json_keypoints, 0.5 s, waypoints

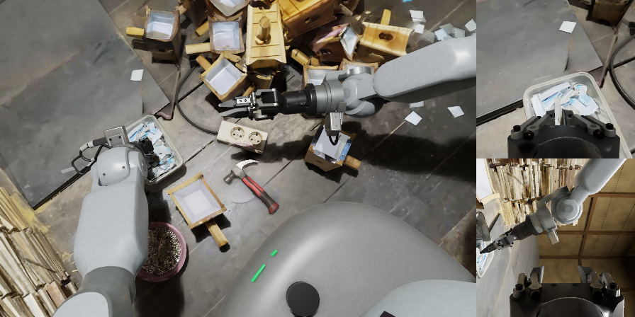R 468 -175 299, 65 76 2, -3 0 100, 54. L 643 -6 67, 41 -24 -88, -51 -86 0, 12. Camera 262 9 1012, 15 -17 -97, -74 -68 0
{"right": {"points": [389.0, -265.2, 296.3, 468.8, -174.5, 261.7, 466.4, -174.5, 336.0]}, "left": {"points": [593.7, 22.7, 172.6, 634.7, -19.8, 66.9, 650.8, 7.6, 66.9]}}

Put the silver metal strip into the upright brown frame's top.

{"right": {"points": [388.9, -265.1, 296.4, 468.8, -174.6, 261.4, 466.4, -174.4, 336.2]}, "left": {"points": [586.7, 26.1, 184.1, 629.9, -11.3, 78.1, 640.0, 6.0, 78.1]}}
